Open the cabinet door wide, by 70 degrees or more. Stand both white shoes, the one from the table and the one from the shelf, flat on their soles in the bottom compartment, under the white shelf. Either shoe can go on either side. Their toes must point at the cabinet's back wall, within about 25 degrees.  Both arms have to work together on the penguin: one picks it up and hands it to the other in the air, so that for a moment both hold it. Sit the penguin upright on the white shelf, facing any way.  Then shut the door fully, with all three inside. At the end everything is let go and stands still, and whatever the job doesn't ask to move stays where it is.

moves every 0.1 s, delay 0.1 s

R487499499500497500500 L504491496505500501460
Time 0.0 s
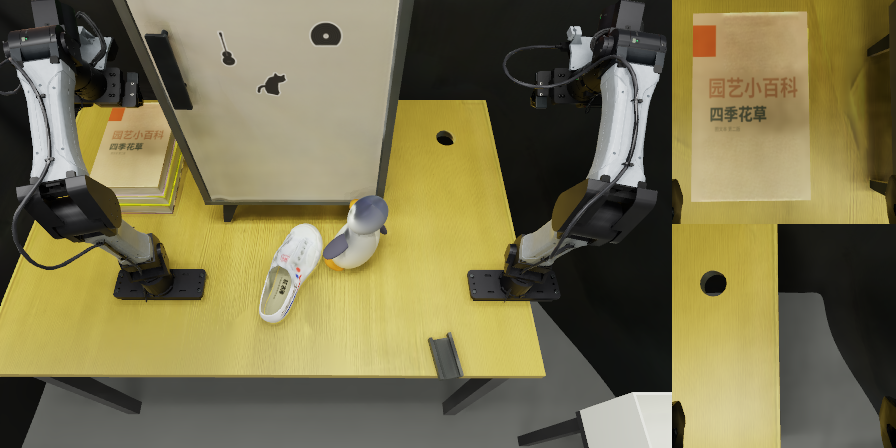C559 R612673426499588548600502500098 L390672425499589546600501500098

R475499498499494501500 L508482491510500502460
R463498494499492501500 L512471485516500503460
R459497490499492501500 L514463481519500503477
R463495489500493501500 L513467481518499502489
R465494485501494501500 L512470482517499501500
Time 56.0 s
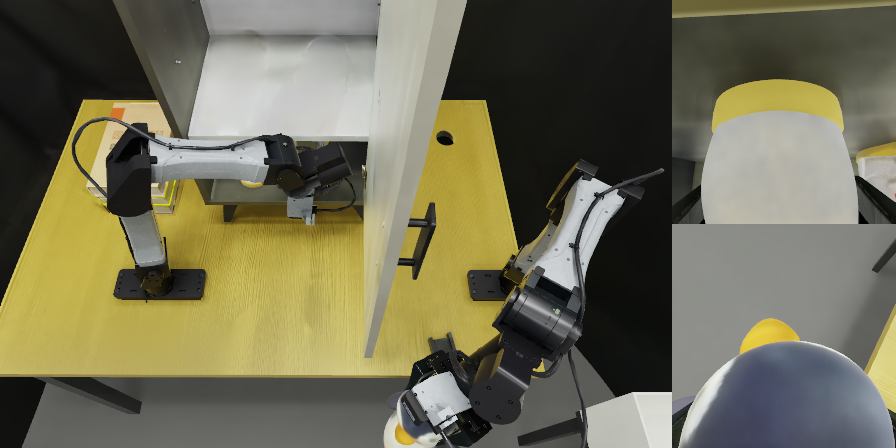C559 R532688277449580469450502586079 L484707410503570572400499505063

L498502506
L498502507
L498502507501499501536
L498502506501499501536
L498501506501499501528
L498498503
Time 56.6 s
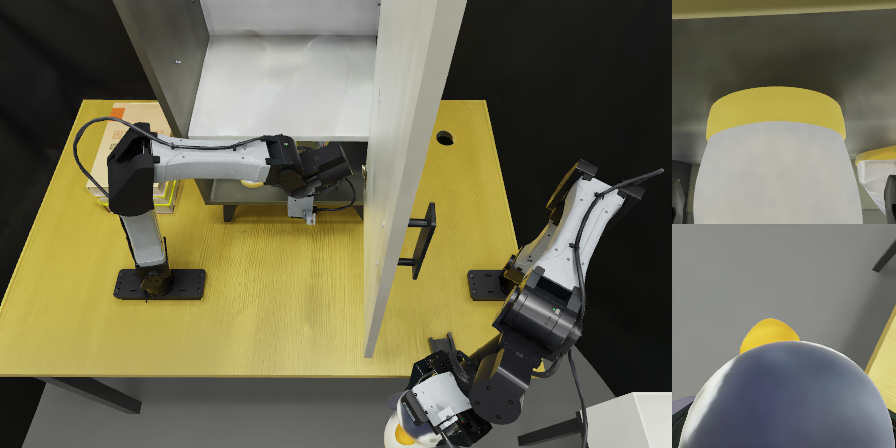C559 R532688277450581469450502586078 L483708412502569572400499504097

L500496502
L500496501
L500497500
L500497500
L500497500
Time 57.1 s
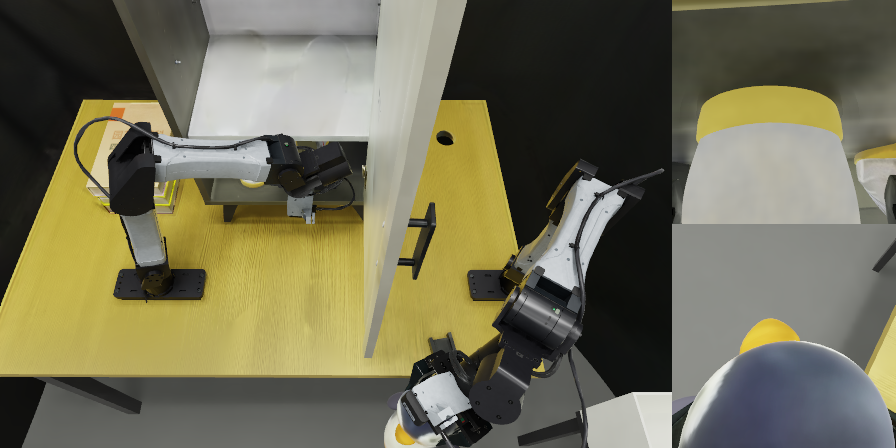C559 R532688277450581469450502586078 L483708412502569572400498504097

L500490494500502499500
L500483488500504499500
L501472476500506497500
L503461467501508493500
L512465462501506484500
L518473463501502476500
L520486465499499473500
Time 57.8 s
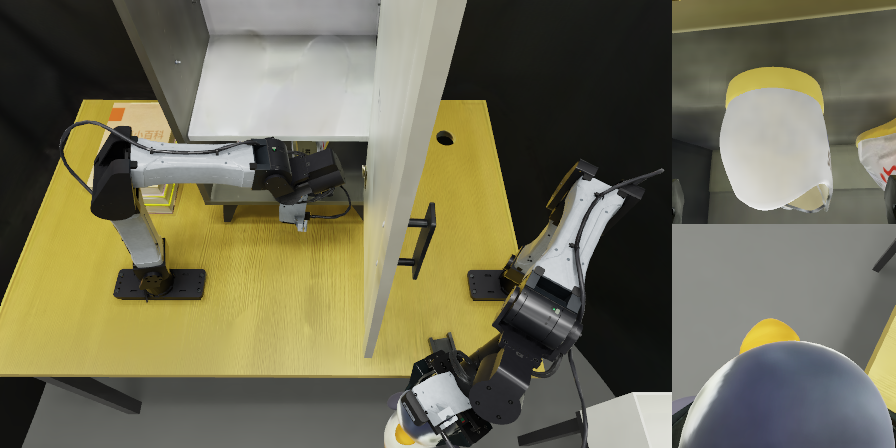C559 R532688277450581469450502586078 L483701403511568572401503512097

L516498466497497474500
L513502467496496474500
L512501467495496473500
L511499467493496473500
L510498467492496473500
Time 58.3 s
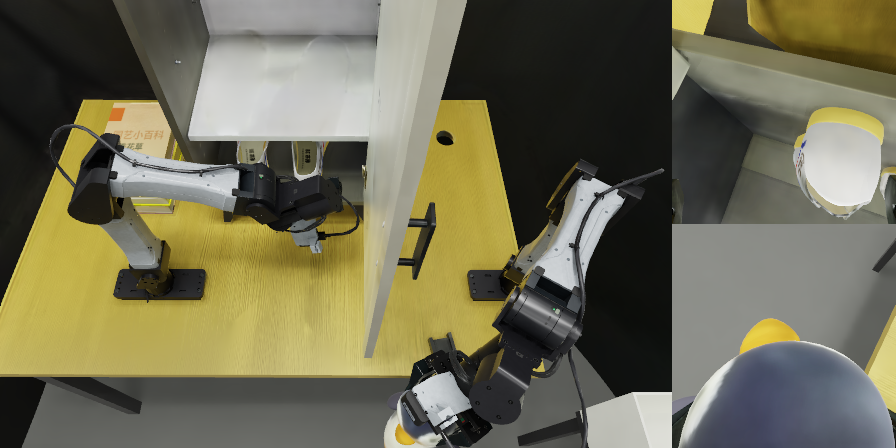C559 R532688277450581469450502586078 L491701390533563570407536512097

L510499466491496474500
L510499464490497474500
L510498464489497474500
L509498464488498474500
L509497463487498474500
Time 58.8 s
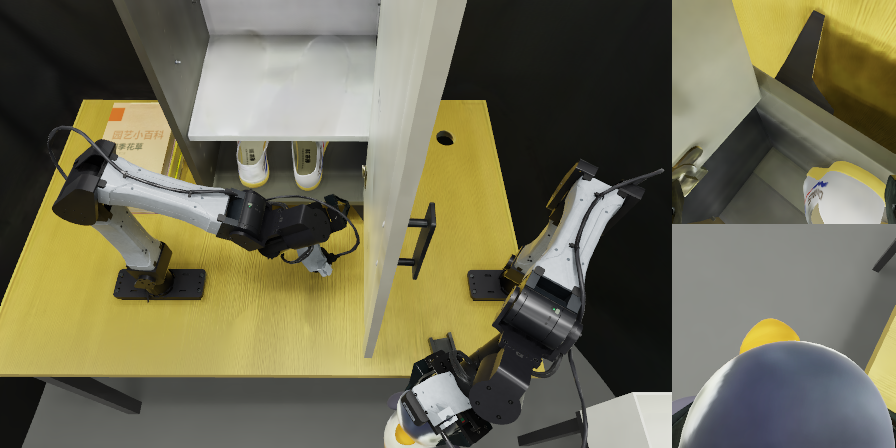C559 R532688277450581469450502586078 L496702376552556565424564505097

L508497462486498475500
L507497461485499476500
L507496461484499477500
L506496460483499477500
L506495459482500477500
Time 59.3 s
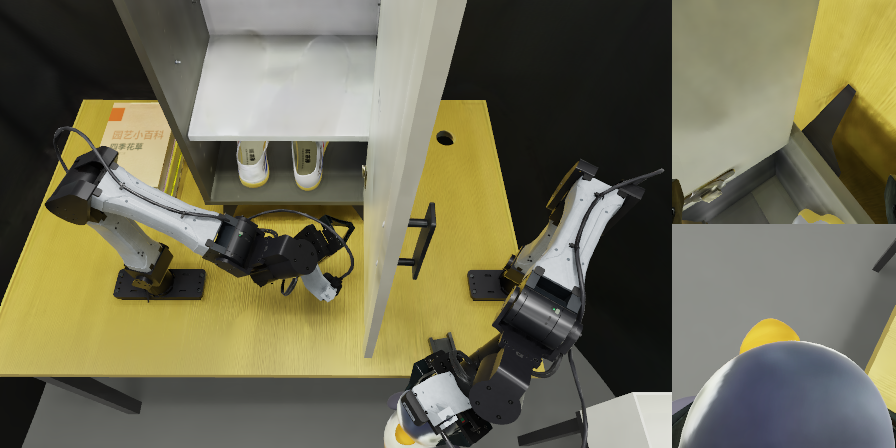C559 R532688277450581469450502586078 L501703361568548555447584493097

L503497458482500478500
L502498458481500480500
L500498458481501481500
L499499459480501481500
L497502460479501483500
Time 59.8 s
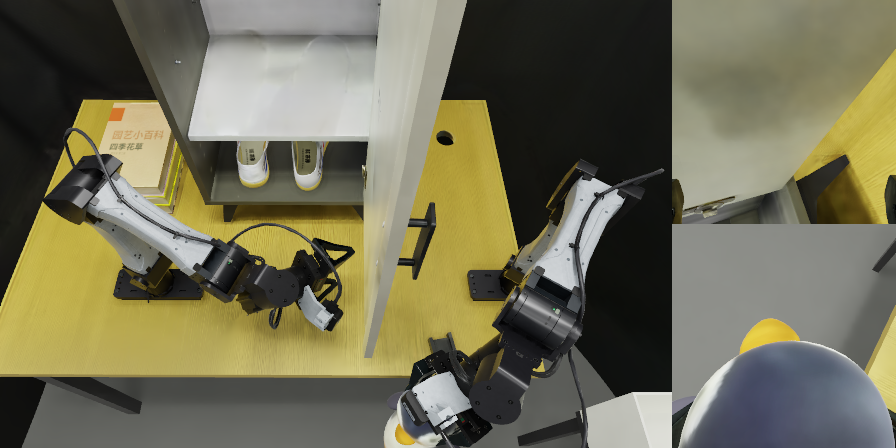C559 R532688277450581469450502586078 L503700344582537543472593475097

L496503460479502484500
L496504460478502485500
L495505461478503486500
L496505462478503488500
L496504463478504488500
